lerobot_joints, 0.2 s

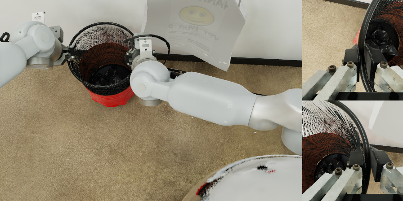R joints 7 84 -60 71 100 -8 55, 624 124 280, 69 17 -71, 15 -98 -9, 13. L joints -27 -34 75 -81 -129 31 -34, 582 345 277, 35 -3 -94, 15 -98 9, 13. Camera 115 65 1180, 34 1 -94, 4 -100 0
{"right_j1.pos": 7.1, "right_j2.pos": 84.2, "right_j3.pos": -60.4, "right_j4.pos": 71.0, "right_j5.pos": 99.9, "right_j6.pos": -7.8, "right_j7.pos": 55.1, "right_grip.pos": 13, "left_j1.pos": -27.4, "left_j2.pos": -34.3, "left_j3.pos": 75.2, "left_j4.pos": -80.7, "left_j5.pos": -129.0, "left_j6.pos": 30.7, "left_j7.pos": -34.4, "left_grip.pos": 13}

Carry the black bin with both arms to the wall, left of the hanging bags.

{"right_j1.pos": 6.8, "right_j2.pos": 85.3, "right_j3.pos": -60.5, "right_j4.pos": 68.9, "right_j5.pos": 99.6, "right_j6.pos": -7.5, "right_j7.pos": 53.9, "right_grip.pos": 0, "left_j1.pos": -29.1, "left_j2.pos": -35.3, "left_j3.pos": 79.0, "left_j4.pos": -79.3, "left_j5.pos": -129.7, "left_j6.pos": 29.3, "left_j7.pos": -32.3, "left_grip.pos": 0}
